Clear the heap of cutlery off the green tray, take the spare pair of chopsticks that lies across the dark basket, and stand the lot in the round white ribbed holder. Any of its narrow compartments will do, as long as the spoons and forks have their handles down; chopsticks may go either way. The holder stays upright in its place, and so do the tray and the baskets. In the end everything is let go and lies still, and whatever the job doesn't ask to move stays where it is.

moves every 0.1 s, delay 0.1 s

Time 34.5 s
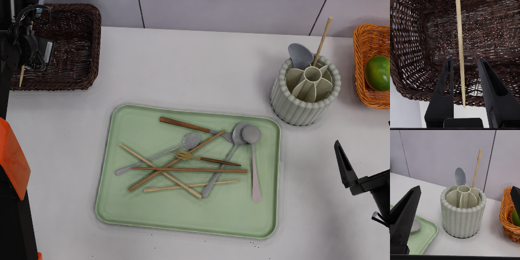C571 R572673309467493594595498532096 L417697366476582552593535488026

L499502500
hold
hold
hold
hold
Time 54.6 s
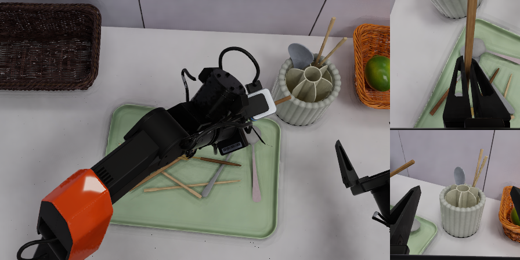C571 R572674309468493594595498532096 L526688324555572542537524410006

L522461517512494475496
L524463519511494474496
L524466518510495473496
L526466520511496472496
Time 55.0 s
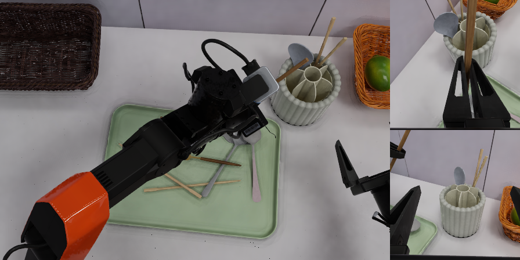C571 R572674309468493594595498532096 L536673332572540557554519418006

L527469521511496472496
L531477524511498471496
L535485527512499471496
L535499528511500476496
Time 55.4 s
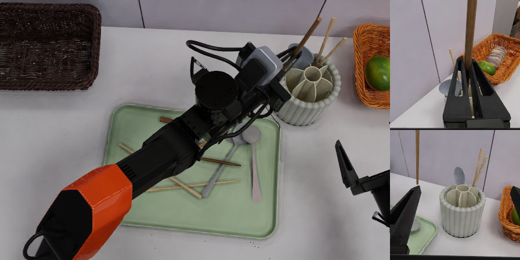C571 R572674309468493594595498532096 L546655340577496564564505423006

L534511527509501480496
L526519520505501488496
L519523514503500495496
L511518508
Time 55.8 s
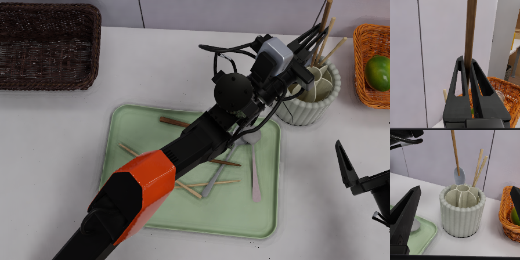C571 R572674309468493594595498532096 L556653347573469561564497423006

L504507503
hold
L500497499
L500497499
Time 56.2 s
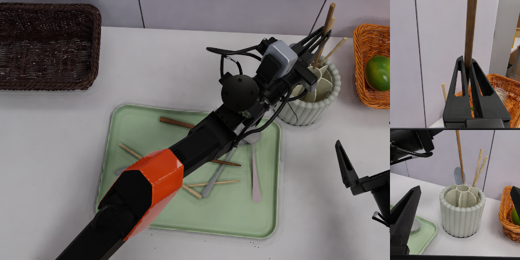C571 R572674309468493594595498532096 L558657349573469561564497423006

L500497499
L500497499
L500498499
hold
hold
